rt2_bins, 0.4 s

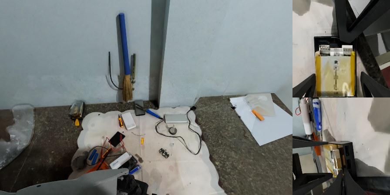R 243 21 24, 56 69 -45, -28 -36 -89, 2. L 277 76 32, -14 -31 -94, -93 36 2, 63. Base. Camera 159 60 850, 69 0 -72, 0 -100 0

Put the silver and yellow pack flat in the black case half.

0 128 128 130 128 128 128 247 133 131 157 127 127 128 72 128 128 128
